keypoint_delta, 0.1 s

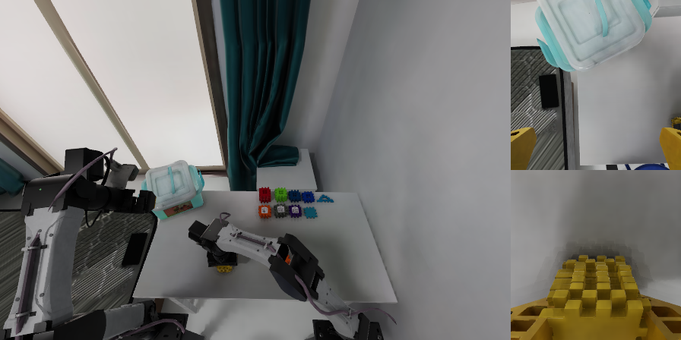R -118 808 263, 0 100 0, 100 0 4, 44. L -366 520 343, 1 87 49, 100 2 -6, 94. Camera 840, 0 75 67, 100 1 0

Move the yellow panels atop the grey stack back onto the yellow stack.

R500500500496500500505500501 L500500500
